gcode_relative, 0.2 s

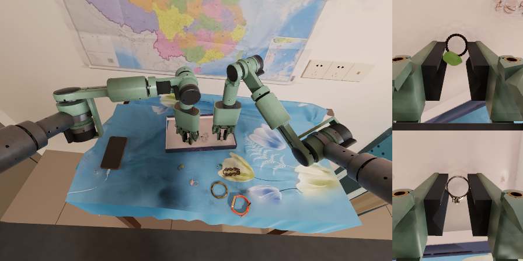R 598 -110 21, 0 -1 -100, 3 -100 2, 16. L 570 39 24, 1 -1 -100, -42 -91 0, 17. Base. Head 0 52. Camera 106 0 690, 61 1 -79, 4 -100 2

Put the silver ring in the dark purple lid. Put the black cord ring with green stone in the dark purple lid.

T1 G91 G1 X-1.6 Y-0.9 Z-2.5 A-0.1 B0.4 C-0.1 S28.0
T2 G91 G1 X0.0 Y0.0 Z-1.0 A0.0 B0.0 C0.0 S27.7
